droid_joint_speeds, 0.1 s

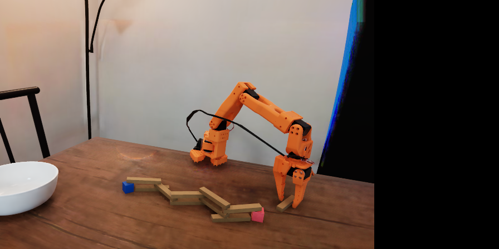R joints -57 32 -11 68 5, 141 205 15, 2 -1 -100, -53 -85 0, 22. Camera 635 88 275, -94 -23 -24, -26 96 8

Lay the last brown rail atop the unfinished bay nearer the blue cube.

[0.01, -0.02, 0.07, -0.08, 0.02, 0.96]
